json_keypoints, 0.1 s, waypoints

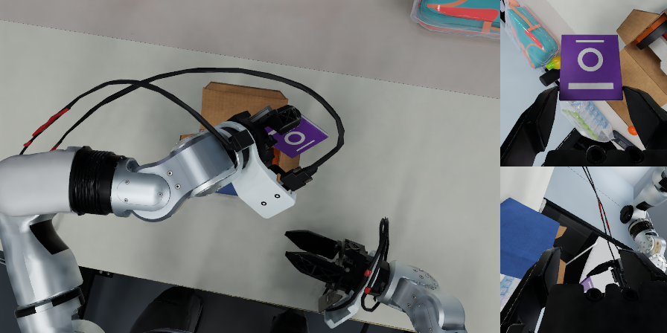R 210 -60 131, 7 99 10, -53 -5 85, 58. L 330 6 239, 59 -33 -74, -48 60 -64, 62. Camera 115 -26 899, 24 7 -97, 28 -96 0
{"right": {"points": [202.1, -179.1, 119.1, 231.0, -58.1, 98.2, 189.6, -62.0, 164.3]}, "left": {"points": [260.1, 45.7, 328.0, 311.0, 30.8, 212.9, 350.0, -18.1, 265.4]}}

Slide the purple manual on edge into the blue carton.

{"right": {"points": [202.0, -179.4, 119.4, 231.0, -58.4, 98.4, 189.6, -62.2, 164.2]}, "left": {"points": [244.7, 32.7, 314.8, 310.6, 39.4, 208.8, 333.7, -17.5, 242.8]}}
